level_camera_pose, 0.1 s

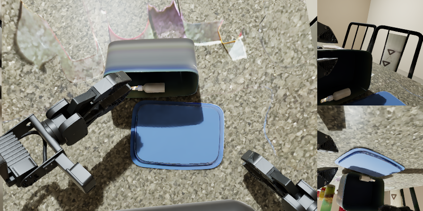R 212 836 85, -61 45 65, -30 -89 33, 30. L -50 745 223, 76 15 63, 1 97 -25, 31. Camera 894, 2 97 23, 100 -2 0
R553709271439545565470411533030 L487686306576515563501597475031

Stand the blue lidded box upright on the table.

R553708272442547566468412535030 L490687309576516563501597475030
